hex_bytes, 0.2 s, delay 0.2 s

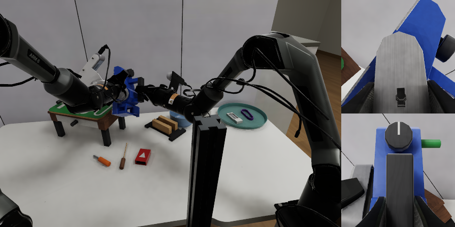R -103 282 652, -81 -4 59, 45 59 67, 20. L -182 270 639, 9 27 96, 69 -71 14, 41. Camera 498, 0 50 87, 100 0 0

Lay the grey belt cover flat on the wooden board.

800800800800800800FFF8158007F1800800800FFF
